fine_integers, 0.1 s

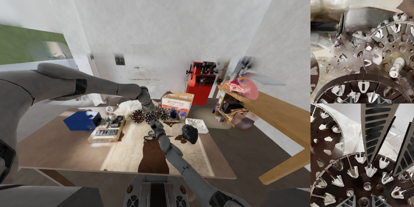R 514 49 76, 94 31 -17, 35 -77 54, 14. L 540 64 130, 54 -10 -84, 15 -97 21, 22. Base. Camera -111 26 641, 85 0 -53, 0 -100 1
51390,4866,7573,20537,9912,19108,1350,54009,6415,13032,28499,3072,8148,2246,0,0,0

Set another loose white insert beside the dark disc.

51394,4856,7574,20544,9916,19111,1002,52439,8581,13266,28909,3171,7721,2500,-24,9,-7
